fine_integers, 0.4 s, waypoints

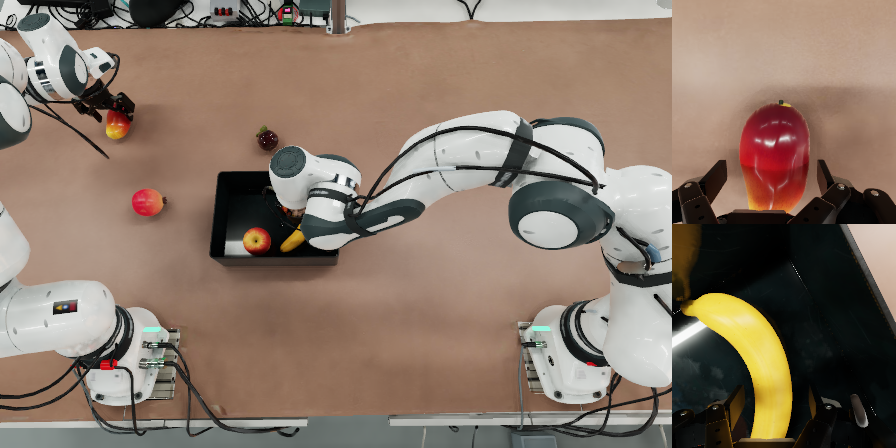R 278 100 33, 0 -3 -100, -48 -87 2, 66. L 618 671 35, -1 1 -100, 3 -100 -1, 89. Camera -81 14 1040, 34 1 -94, -1 -100 -1
27850,10015,3333,30171,-7790,76,6582,61774,67082,3516,-31319,-486,180,8890

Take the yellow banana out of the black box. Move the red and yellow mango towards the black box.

27940,10320,2280,30379,-7716,10,6644,61968,66906,2437,-31401,-449,84,8960
